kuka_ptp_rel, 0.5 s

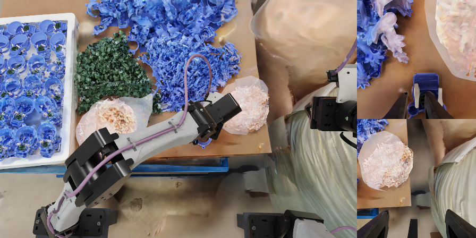R joints -6 71 81 -72 -3 -6, 276 -327 277, 47 1 -88, 2 -100 0, 55. L joints -56 129 99 -42 -12 -31, 312 -85 45, 34 -13 -93, -39 -92 -2, 16. Camera 68 -5 807, 31 1 -95, 3 -100 0

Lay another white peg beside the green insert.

L: PTP_REL {A1 0.01, A2 -0.84, A3 5.48, A4 -6.32, A5 0.00, A6 0.01}
L: GRIP(16.2)
